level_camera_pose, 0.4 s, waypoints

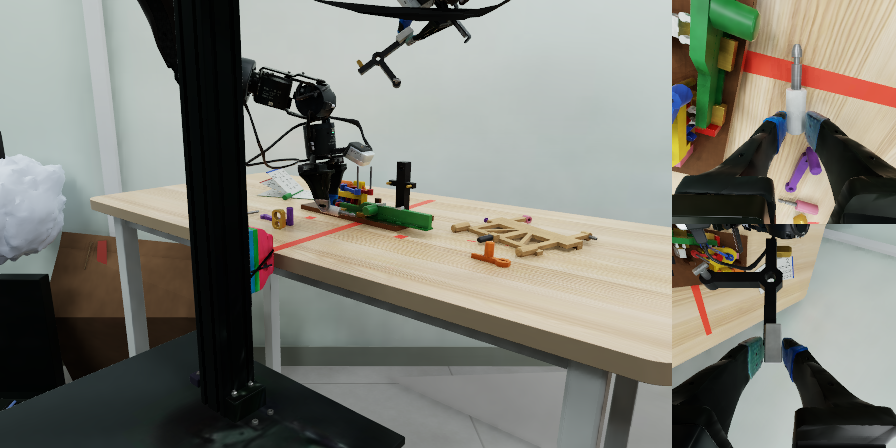R 120 -111 876, -49 62 61, -59 -75 30, 15. L -16 191 878, 11 99 -7, -43 -1 -90, 15. Camera 230, 0 25 97, 100 0 0
R530472469451562561441425530015 L496548470511599493457499410015

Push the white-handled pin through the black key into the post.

R555483444464548580457415531000 L499536464525596483498483401000
